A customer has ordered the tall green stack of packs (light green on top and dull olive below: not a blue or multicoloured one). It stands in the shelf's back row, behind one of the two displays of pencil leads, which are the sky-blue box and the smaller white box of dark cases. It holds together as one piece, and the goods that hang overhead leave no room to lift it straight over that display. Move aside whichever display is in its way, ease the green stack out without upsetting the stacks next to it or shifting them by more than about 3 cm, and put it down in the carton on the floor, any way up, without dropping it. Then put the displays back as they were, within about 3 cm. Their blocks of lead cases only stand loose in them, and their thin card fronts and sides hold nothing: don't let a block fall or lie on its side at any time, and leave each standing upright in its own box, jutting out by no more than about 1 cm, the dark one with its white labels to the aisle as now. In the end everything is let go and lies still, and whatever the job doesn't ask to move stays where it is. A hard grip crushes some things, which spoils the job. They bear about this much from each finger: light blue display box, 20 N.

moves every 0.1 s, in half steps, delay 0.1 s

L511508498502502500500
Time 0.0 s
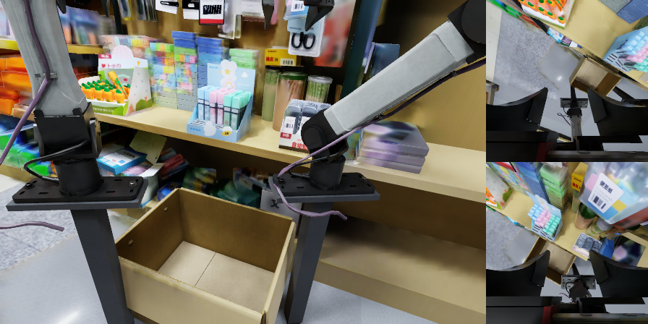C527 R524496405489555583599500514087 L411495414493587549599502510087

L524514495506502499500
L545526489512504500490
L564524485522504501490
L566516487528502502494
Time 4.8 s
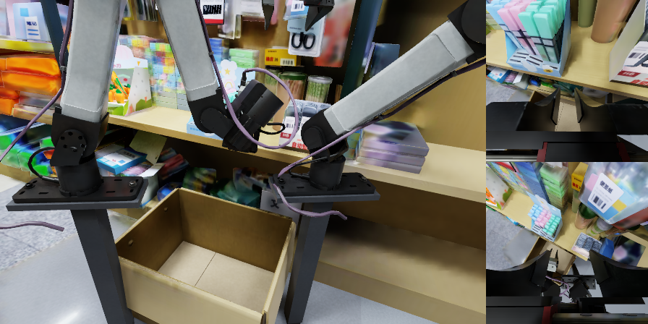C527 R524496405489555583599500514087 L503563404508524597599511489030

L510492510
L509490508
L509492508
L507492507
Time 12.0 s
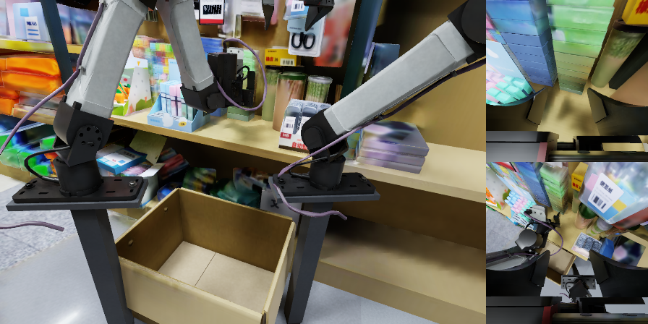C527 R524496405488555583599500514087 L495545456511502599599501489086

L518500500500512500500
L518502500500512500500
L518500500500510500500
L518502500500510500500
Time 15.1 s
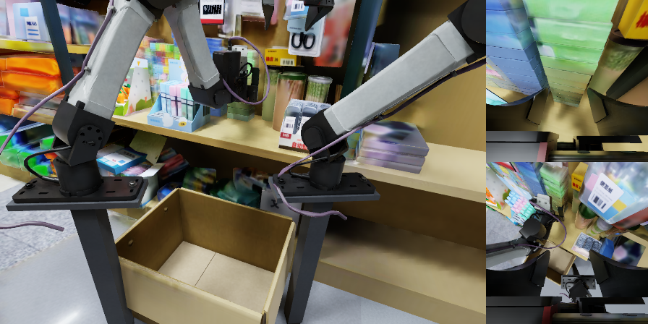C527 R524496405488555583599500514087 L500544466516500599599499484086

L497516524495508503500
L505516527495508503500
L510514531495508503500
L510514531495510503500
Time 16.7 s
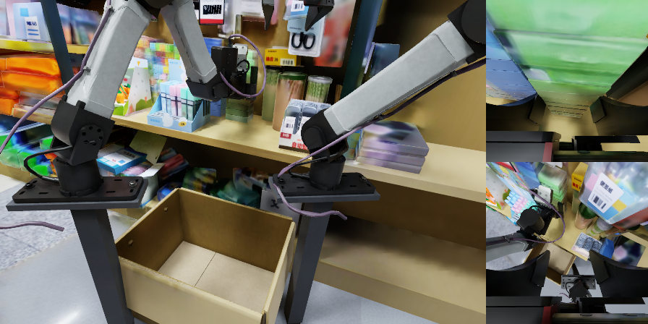C527 R524496405488555583599500514087 L501544467525506597597501475083

L481392435512492474490
L477394436514494474490
L477394432514498474490
L477396426514502474490
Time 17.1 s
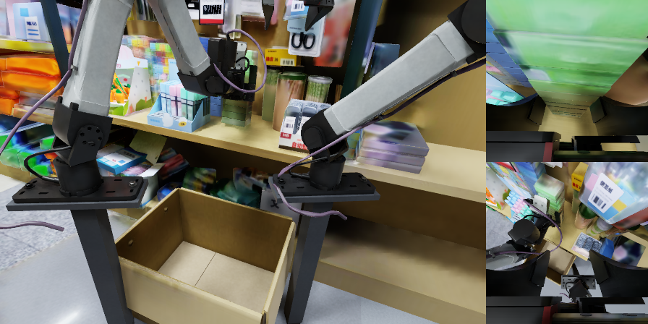C527 R524496405488555583599500514087 L499543455525513596597502475082

L479394422512504474490
L482396421512506472490
L484402421512506474490
L486410419509510475490
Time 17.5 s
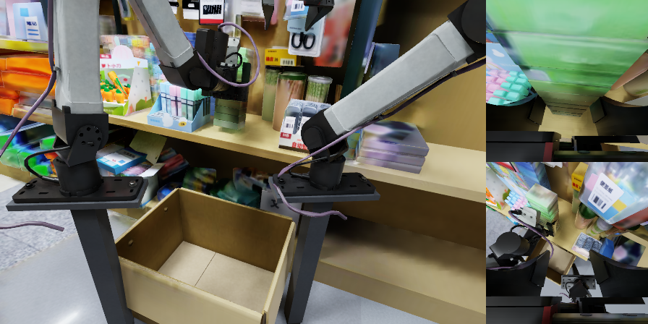C527 R524496405488555583599500514087 L494541442528518594596502471082

L488418418505514476490
L490424422504514478490
L490434420499522485490
L490446418495528493490
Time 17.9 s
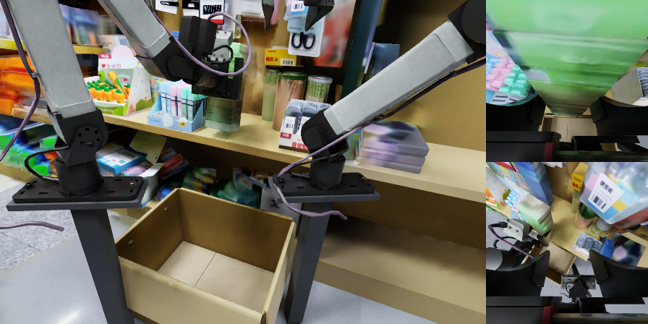C527 R524496405488555583599500514087 L490538429535523591593501464082

L495452438497524493490
L493464435495528497490
L492474431491532502490
L491470427491536504490
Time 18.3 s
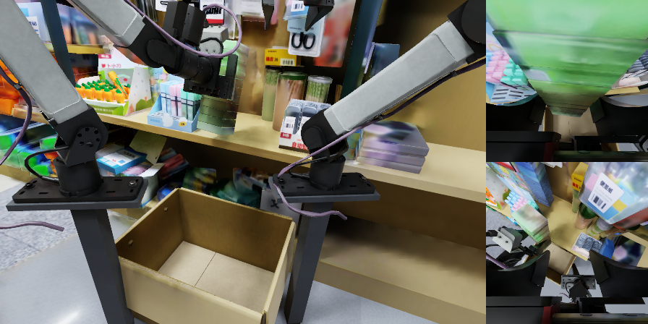C527 R524496405488555583599500514087 L488538417545534583588501452082

L497458428493540505490
L500474441492540509490
L503488447489540514490
L508498461490538516490
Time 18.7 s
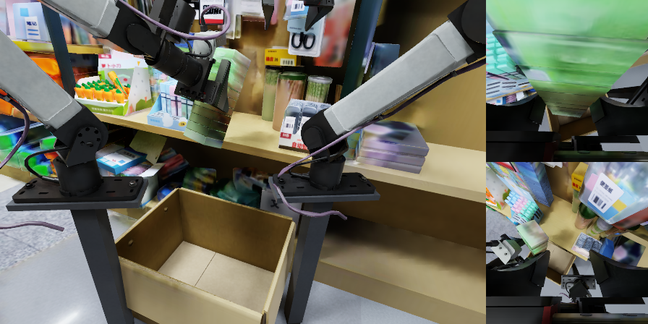C527 R524496405488555583599500514087 L485543405555550567577502436082

L514496474494538517490
L519500486496536518490
L522510492498536520490
L520518492496536520490
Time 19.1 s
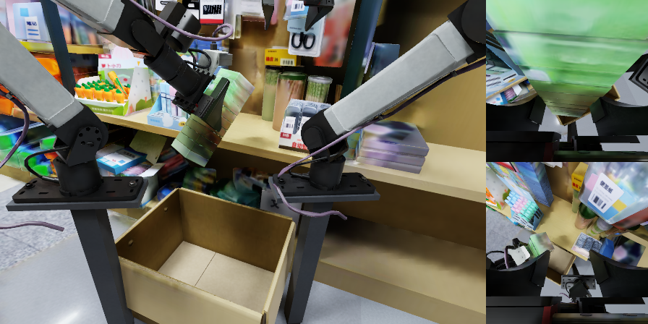C527 R524496405488555583599500514087 L483552397555568549564504423082

L520522492496536520490
L522524492496538520490
L524528493496538520490
L526538495498538520490
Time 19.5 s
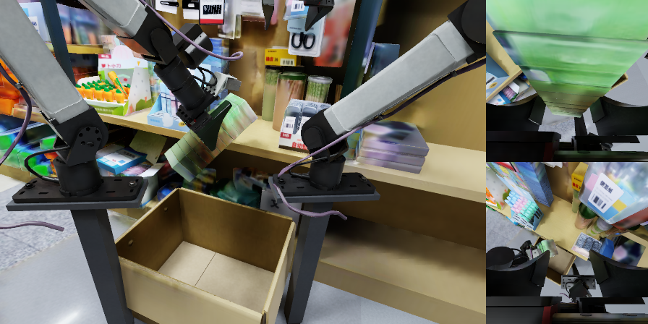C527 R524496405488555583599500514087 L481563393548582532550505413082

L528546494497538522490
L527524499501528513490
L527526506503526513490
L529534510505526513490
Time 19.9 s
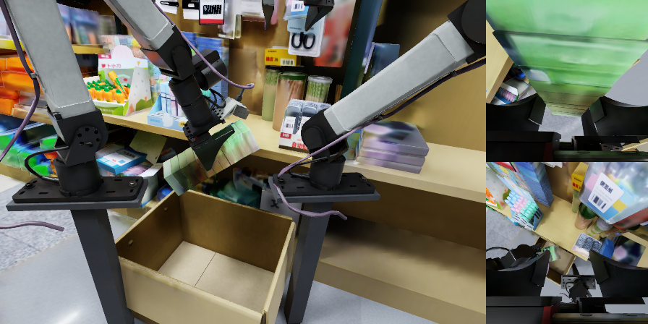C527 R524496405488555583599500514087 L481574390538591518534504406082

L526532512506522511490
L522544511507522516490
L521548517510524519490
L526544522511522515490
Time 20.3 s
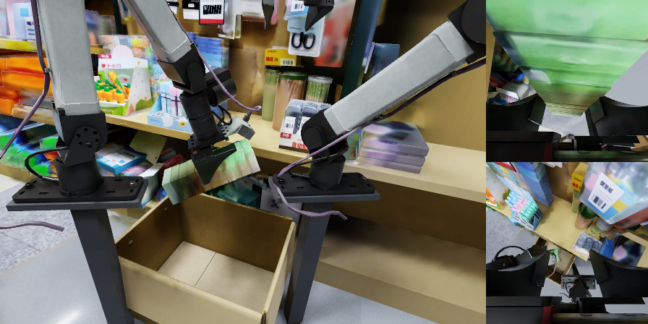C527 R524496405488555583599500514087 L482583388529595509522503403082

L525550519511522517490
L521554519510522520490
L519548516510520519490
L501540506506516520490
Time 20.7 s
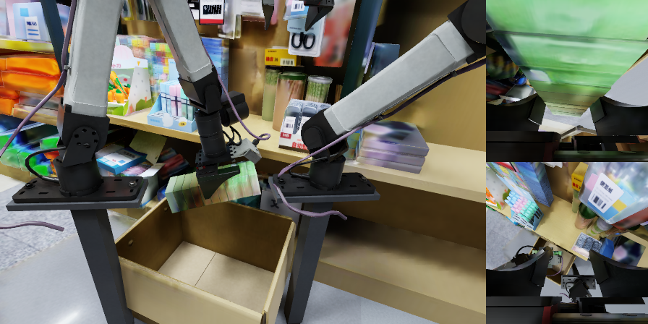C527 R524496405488555583599500514087 L483594387518598506510504401082

L484526497502512519490
L479522494500510520490
L475518491498508520490
L477514491498508518490
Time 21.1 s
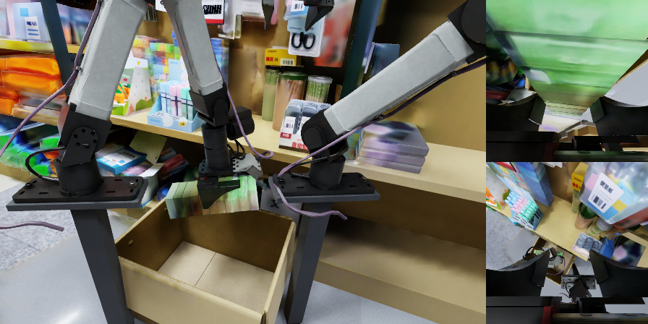C527 R524496405488555583599500514087 L483601387511599503504503400082

L474506488499506516490
L472502486499504516490
L469500483497504516490
L465500482496502518490
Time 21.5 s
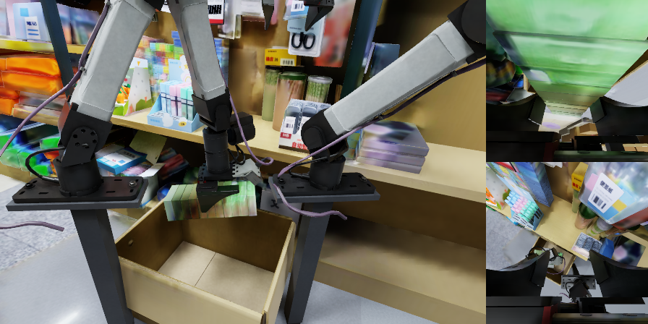C527 R524496405488555583599500514087 L482603386508600502502502400082

L461500480494502519490
L459500479494502519490
L461498480494502517490
L465496482496502518490
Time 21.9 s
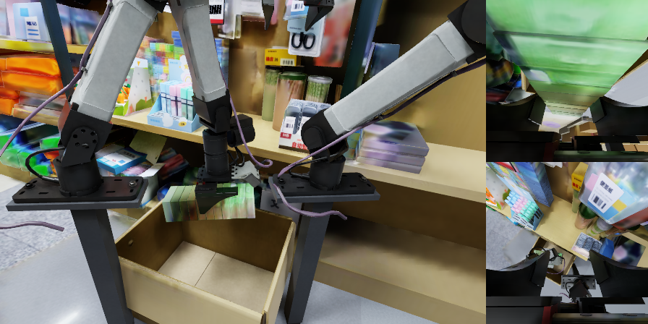C527 R524496405488555583599500514087 L481604385507600501502501400082

L467494483497502516490
L467494483497502516490
L467494483497502516490
L467494483497502516490
L467494483497502516490
L469494483497502516490
L474496486496500511490
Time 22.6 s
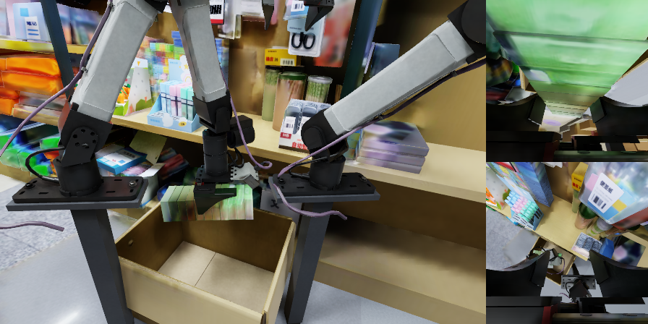C527 R524496405488555583599500514087 L480603384504600501501501400082

L482496490496500507490
L487496493
L489498496
L489498496
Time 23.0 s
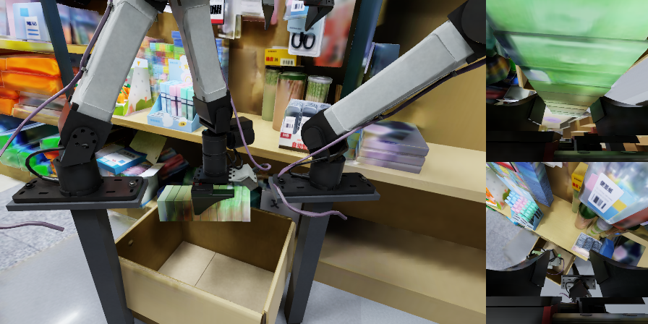C527 R524496405488555583599500514087 L478603384501600500500500400082

L489498496
L489498496
L489498496
L489498496
L489498496
L491498496
L493498496
L496498499
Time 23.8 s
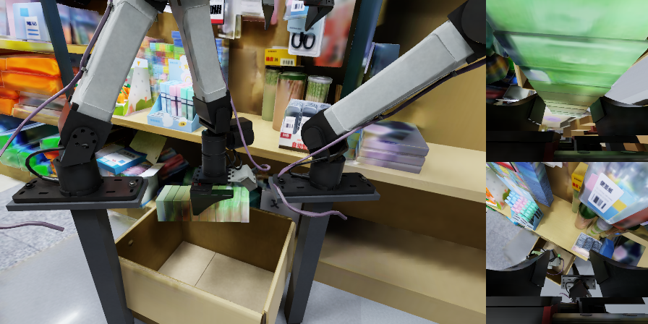C527 R524496405488555583599500514087 L477603383500600499500499400082

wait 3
L500520500
L500544500
L500574500
L505592505
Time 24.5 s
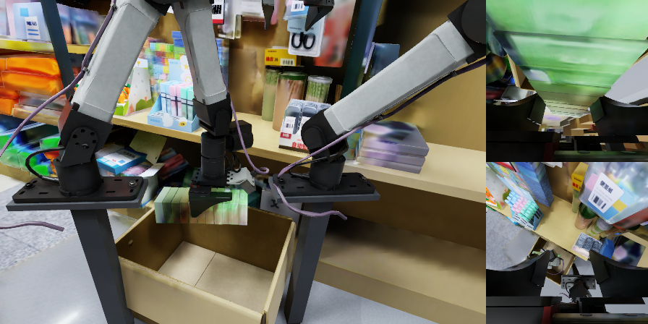C527 R524496405488555583599500514087 L476606382498600498500498400082

L516584511506500493490
L527582520511500488490
L536586526511500484490
L536594526511498486490
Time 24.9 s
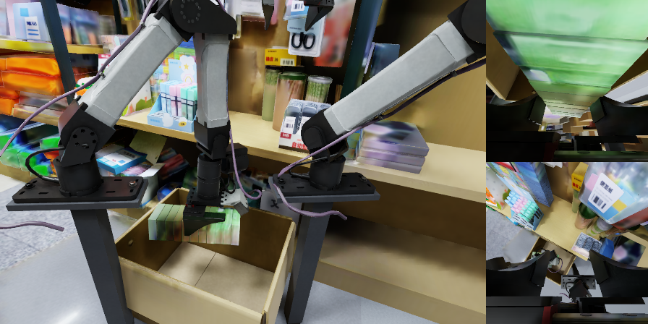C527 R524496405488555583599500514087 L472619380494600495500495400082

L530572521509498488490
L525572517508498489490
L523576515508498489490
L520594514506498489490
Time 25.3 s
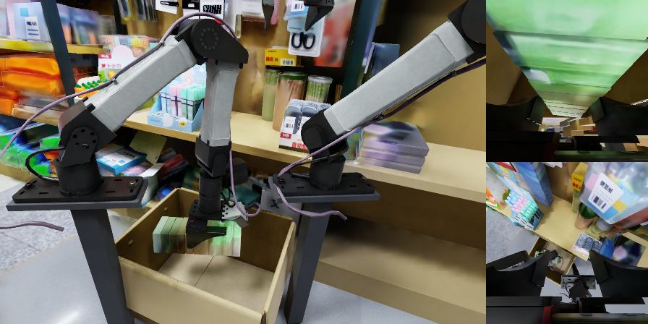C527 R524496405488555583599500514087 L473631381496600497500497400082

L514572509506498491490
L512572509506498491490
L516576510506500491490
L518594512506498491490
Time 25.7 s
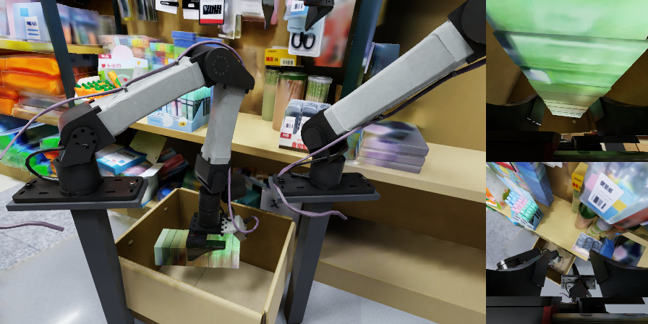C527 R524496405488555583599500514087 L473643381496600497500497400082

L512572509506500491490
L507570506506498493490
L507574504504498493490
L509594506504498493490
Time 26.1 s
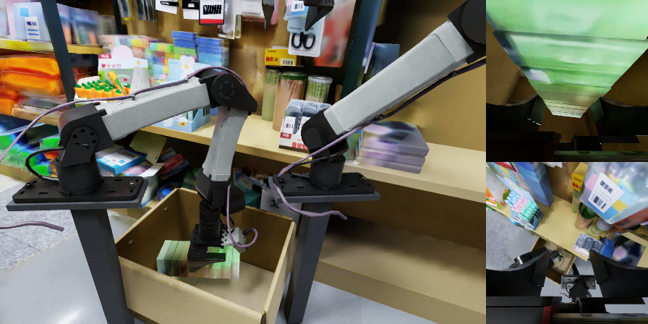C527 R524496405488555583599500514087 L474654381497600498500498400082

L507572504503500495490
L504570501503500495490
L504574501503500495490
L505566503503498495490
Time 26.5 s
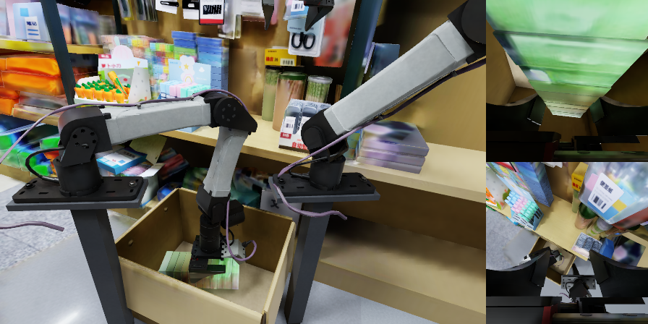C527 R524496405488555583599500514087 L474666381497600498500498400082

L497556495
L493544493500500498490
L488544489
L484544487498498500490
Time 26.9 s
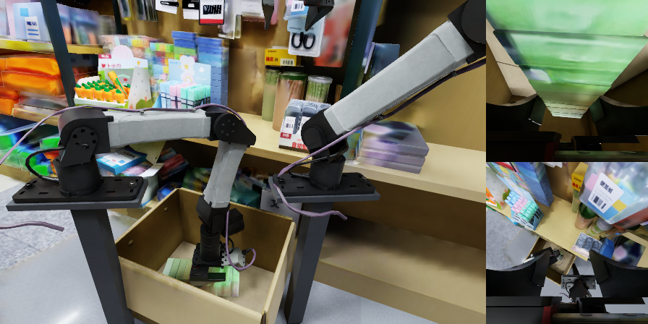C527 R524496405488555583599500514087 L474673381498600498500498400081

L486530489500498498504
L486518489
L500500500500500500500
L500500500
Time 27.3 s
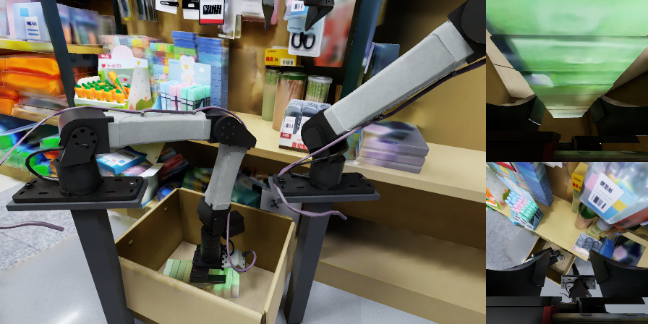C527 R524496405488555583599500514087 L474674381497600498500498400083

hold
L496500497
hold
L500494498
L502486498
L504474501
L513462507501500494500
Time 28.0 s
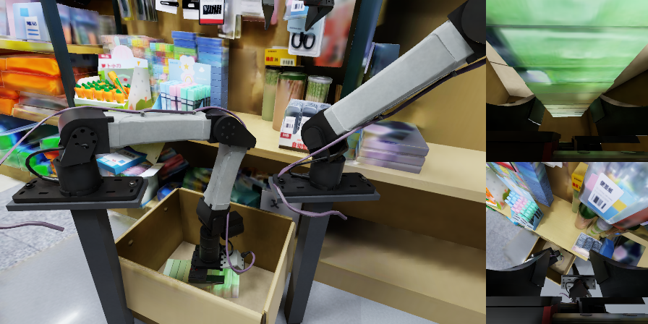C527 R524496405488555583599500514087 L472674380495600498500498400083

L517440508501498494500
L517424508501500494500
L510400502499498496500
L504384499496498497500
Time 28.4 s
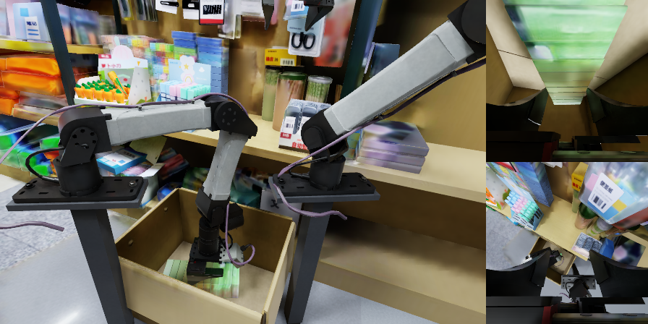C527 R524496405488555583599500514087 L472664380494600498499498400083

L514372503499492487500
L527370510503484474500
L524368513505480466496
L523370515506476460500
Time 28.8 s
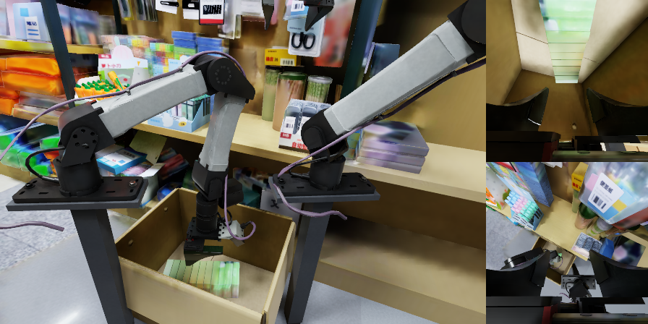C527 R524496405488555583599500514087 L471642380497600498501498400083

L527374520507474457492
L532374525507472455494
L526374532510470451490
L515376534511468449493
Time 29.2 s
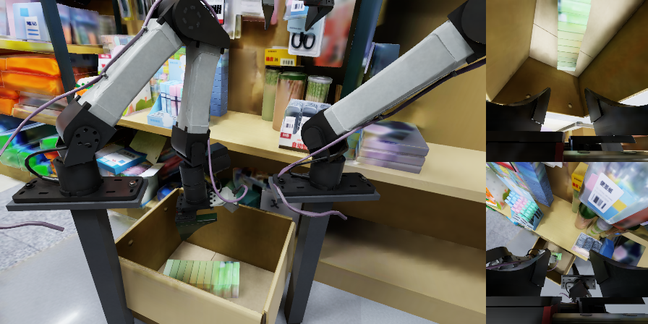C527 R524496405488555583599500514087 L468620382511599502513501401073

L500386539513468449491
L490396541513468449494
L477408542512470451491
L471412543514474454494
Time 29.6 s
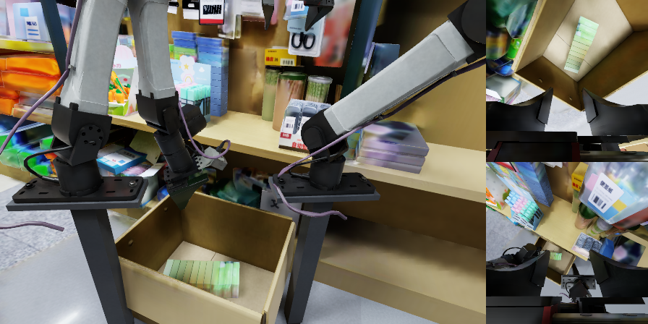C527 R524496405488555583599500514087 L464602389530594516533505406062

L468414544516478454491
L470414545518480455494
L469416543518482455491
L469416543518484455494
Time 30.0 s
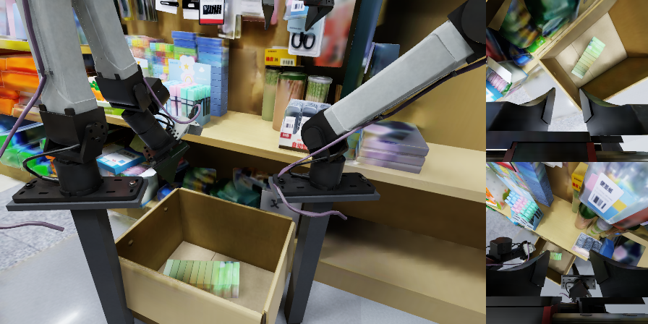C527 R524496405488555583599500514087 L454588398542585532553506415051

L466418544520486453492
L465418552522488452495
L469420563526492454493
L470420575531496457495
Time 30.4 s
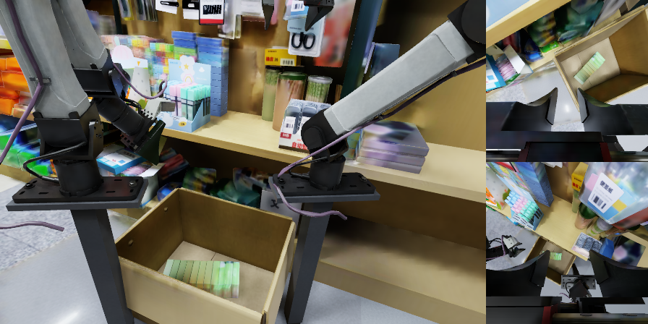C527 R524496405488555583599500514087 L443579403549574545568500427042

L477426571532502462500
L473436570530502463500
L469442571530502463500
L464442574532500466500
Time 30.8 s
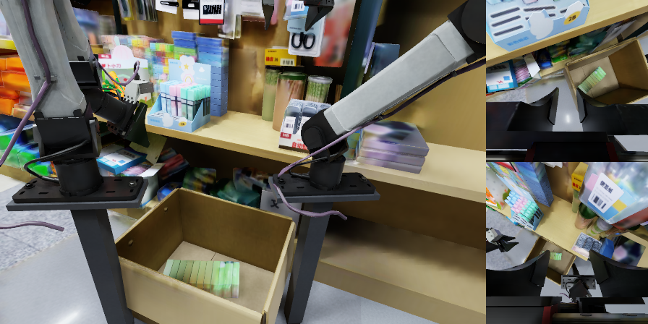C527 R524496405488555583599500514087 L435571412555561556574496432038

L459442577534500466493
L455440580537498467493
L447438587541498468500
L445436589543496470500
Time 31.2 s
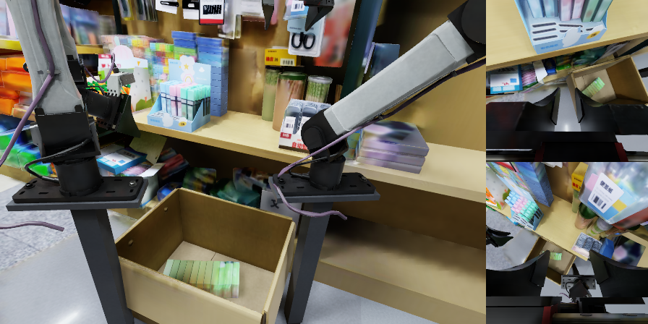C527 R524496405488555583599500514087 L427568420559549564577489437032

L447436587541498472500
L453438578538498475500
L469446559533502480500
L485458554528504485500
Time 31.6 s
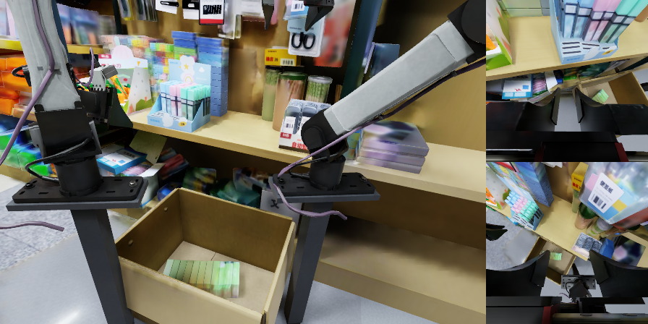C527 R524496405488555583599500514087 L418564429560535572579486441032

L495470554523506488500
L496476556522506492500
L497476553522504494500
L503474546521506496500
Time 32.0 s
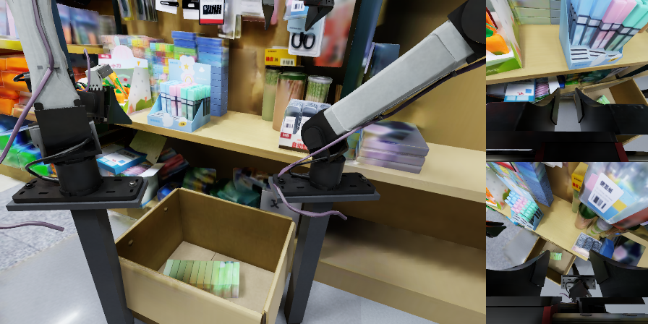C527 R524496405488555583599500514087 L416564434560529575580484442032

L504476542519506498500
L504480538517508497500
L504482538516506499500
L504484538516506499500
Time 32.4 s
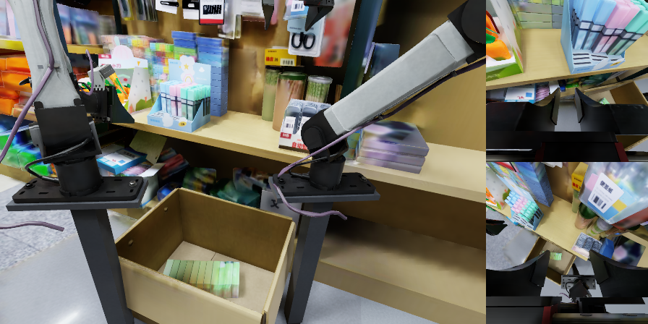C527 R524496405488555583599500514087 L417564437560527575580484442032

L505484534516506501500
L502484531514506501500
L499482526514504501500
L497482524514504503500
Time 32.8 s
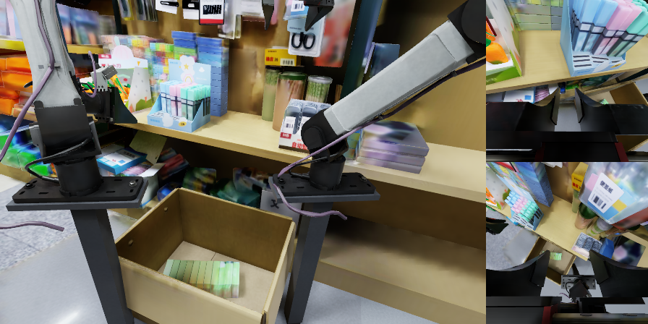C527 R524496405488555583599500514087 L418564439561526575579484441032

L497482522514504503500
L497484522514504503500
L498484520514504501500
L498484520514504501500
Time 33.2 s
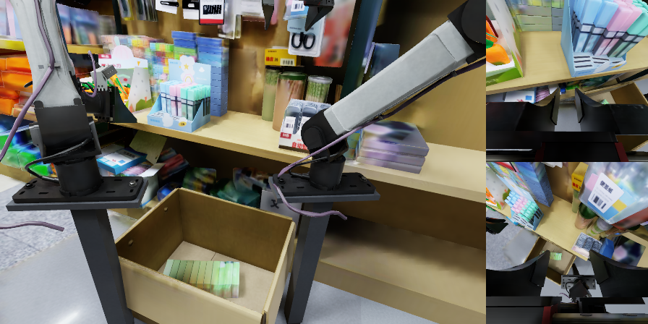C527 R524496405488555583599500514087 L418564439561526575579484441032

L498484520512504500500
L500486518512504500500
L500486518512504500500
L500486518512504502500
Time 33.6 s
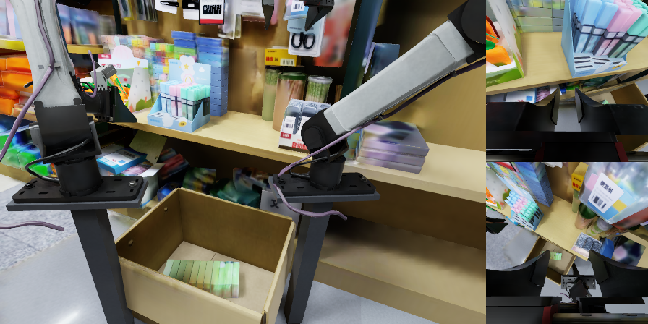C527 R524496405488555583599500514087 L418564439561525575579484441032

L500486518512506502500
L500486518512506502500
L500486518512506500500
L501486516512506500500
L501486516512506500500
L501486516512506500500
L501486516512506500500
L501486516512506500500
L501486516512506500500
L501486516512506500500
L501484515512506502500
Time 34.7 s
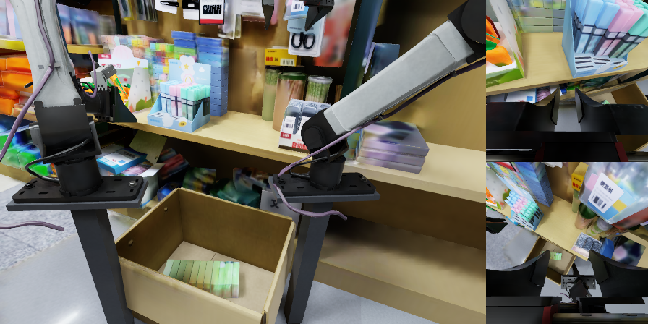C527 R524496405488555583599500514087 L417564440561525575579485441032

L501484513510504502500
L502486509508504502500
L503488507508504502500
L503488507508504502500
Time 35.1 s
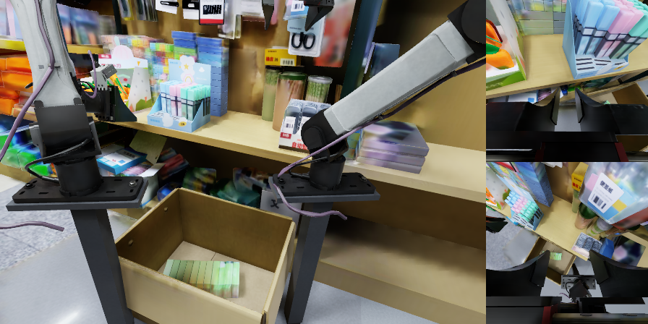C527 R524496405488555583599500514087 L417563441561524575579486440032

L505486524512502500500
L506484540514502501500
L513488564515502499500
L517490583515500499500
L511490566512498500500
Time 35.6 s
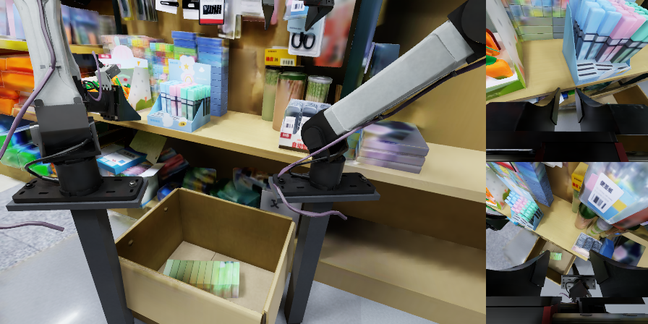C527 R524496405488555583599500514087 L420564446564521574577487438032

L511490568510494500500
L511488574510492502500
L507490565508494502500
L513496566506494501500
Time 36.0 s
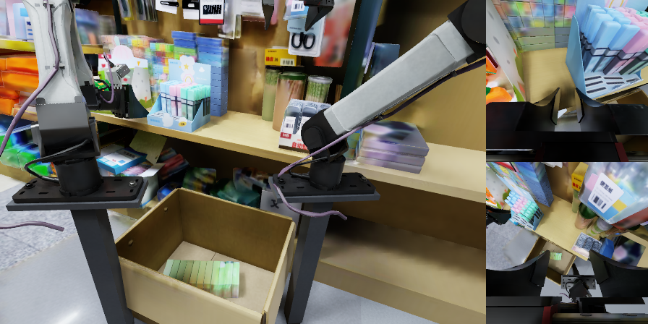C527 R524496405488555583599500514087 L424564456565518574576487436032

L514500570502492500500
L521504576500492500500
L528504573500492500500
L531504537498490500509
